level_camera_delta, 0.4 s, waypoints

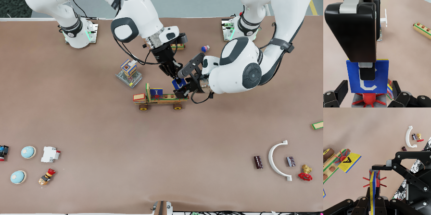R 54 728 394, 43 76 -48, 61 -64 -47, 9. L 71 753 379, -47 82 33, 67 9 74, 78. Camera 1038, -2 94 35, 100 2 0

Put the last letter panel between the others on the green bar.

R502503492504505501491 L520474490500500499499
